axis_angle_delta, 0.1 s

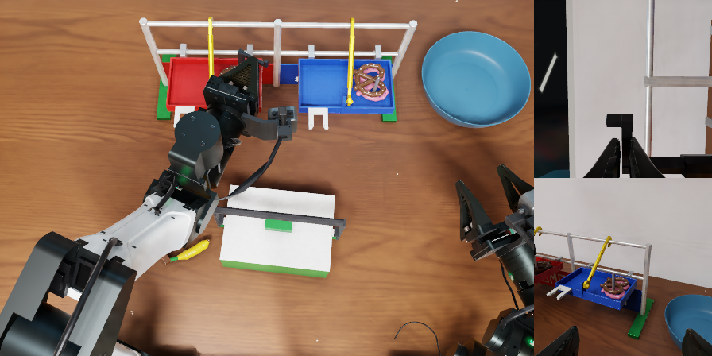R 259 -253 238, 93 36 -3, 37 -93 0, 59. L 441 63 229, 93 -36 -3, -3 -1 -100, 5. Camera 28 32 901, 33 1 -94, 1 -100 -1

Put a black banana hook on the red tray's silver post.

right position: 0.0 0.0 0.0; gripper: 5.9
left position: 0.1 0.1 -0.5; rotation: -0.36 0.89 -0.28 0.2; gripper: 0.0
